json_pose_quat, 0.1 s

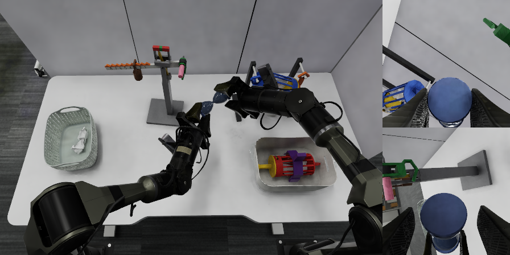R 401 -85 270, 51 66 -55, -23 -51 -83, 62. L 367 -19 241, 94 -33 -9, 25 49 83, 41. Camera -1 11 857, 46 0 -89, -1 -100 0
{"right": {"position": [0.401, -0.085, 0.270], "rotation": [0.440, -0.849, 0.229, -0.180], "gripper": 0.062}, "left": {"position": [0.367, -0.019, 0.241], "rotation": [0.639, 0.454, 0.582, 0.217], "gripper": 0.041}}

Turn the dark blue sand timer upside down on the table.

{"right": {"position": [0.405, -0.086, 0.272], "rotation": [0.440, -0.846, 0.235, -0.188], "gripper": 0.059}, "left": {"rotation": [0.639, 0.454, 0.581, 0.217], "gripper": 0.000}}
